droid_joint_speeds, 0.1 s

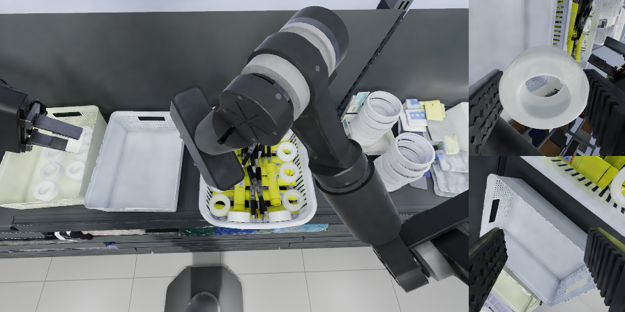R joints -55 78 54 -117 32 105 111, 464 -108 175, 37 32 -87, -76 -44 -48, 52. L joints -114 -79 126 -113 -62 83 -59, 475 117 196, -2 -79 -61, 7 -61 79, 48. Camera 256 -177 554, 45 -3 -89, -3 -100 2

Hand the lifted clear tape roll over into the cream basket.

[0.47, 0.27, -0.80, 0.20, -0.61, 0.80, -0.11, 0.35, -0.47, 0.09, 0.52, -0.14, 0.31, 0.93, -0.78, 0.54]
